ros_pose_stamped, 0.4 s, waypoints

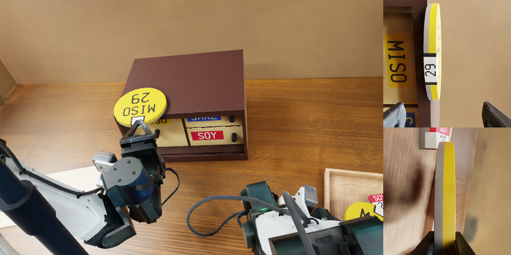R 197 -344 88, 36 -85 -38, 14 -36 92, 12. L 326 72 206, 95 31 1, -1 1 100, 58. Camera -116 -201 700, 66 24 -71, 18 -97 -16
right_pose: {position: {x: 0.1972, y: -0.3443, z: 0.0875}, orientation: {x: 0.815, y: 0.162, z: 0.114, w: 0.544}}
right_gripper: {position: 0.0119}
left_pose: {position: {x: 0.3256, y: 0.0722, z: 0.2062}, orientation: {x: 0.411, y: 0.570, z: 0.573, w: 0.422}}
left_gripper: {position: 0.0582}

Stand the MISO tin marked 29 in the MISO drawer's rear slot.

right_pose: {position: {x: 0.1973, y: -0.3441, z: 0.0874}, orientation: {x: 0.816, y: 0.162, z: 0.116, w: 0.543}}
right_gripper: {position: 0.0000}
left_pose: {position: {x: 0.3338, y: 0.0776, z: 0.1916}, orientation: {x: 0.414, y: 0.575, z: 0.576, w: 0.408}}
left_gripper: {position: 0.0581}
